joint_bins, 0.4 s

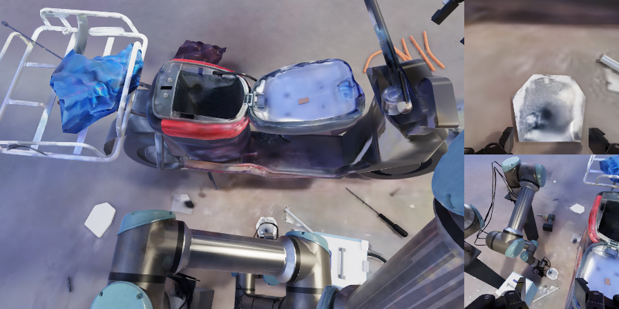R joints 70 -66 46 -38 -72 37, 538 -238 1036, -36 46 -81, 86 50 -10, 62. L joints 6 27 90 -203 -54 85, 319 22 18, 57 11 -81, 18 -98 -1, 87. Camera 93 28 1397, 41 16 -90, 17 -98 -9

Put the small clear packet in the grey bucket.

128 128 128 128 128 128 180 99 136 116 188 161 67 255
